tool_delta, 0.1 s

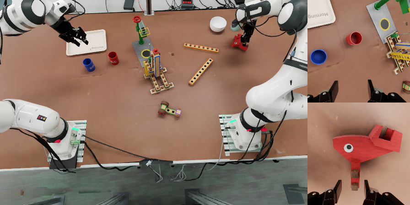R 645 958 864, 25 93 -25, 69 1 73, 45. L -393 730 660, 36 93 3, 93 -36 -13, 57. Camera 1030, -1 92 39, 100 1 0

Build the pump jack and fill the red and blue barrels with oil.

R503504517500499501499 L500500500500500500501
